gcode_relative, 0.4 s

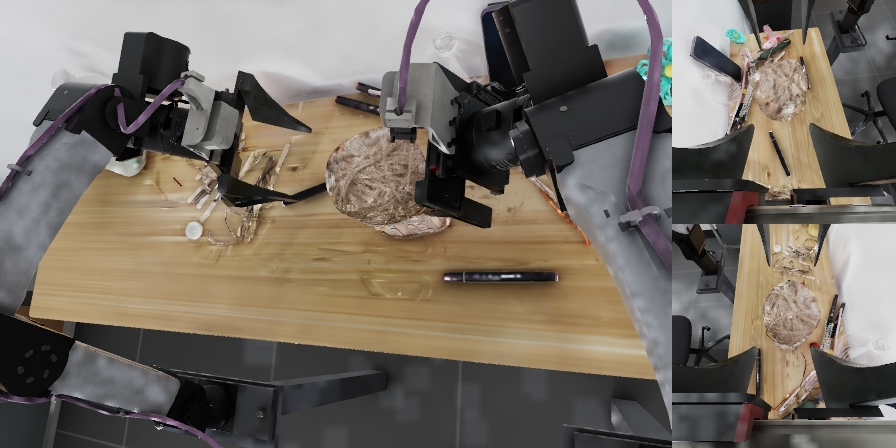R 310 -73 186, 1 89 -45, 100 -3 -5, 87. L 334 103 191, -11 -88 -46, -99 12 0, 87. Camera 136 -211 703, 20 43 -88, 8 -90 -42

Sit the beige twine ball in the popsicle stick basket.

T1 G91 G1 X-0.1 Y-0.3 Z0.6 A-0.1 B-0.1 C-0.1 S87.0
T2 G91 G1 X0.6 Y0.2 Z-0.1 A-0.1 B-0.2 C-0.1 S87.0
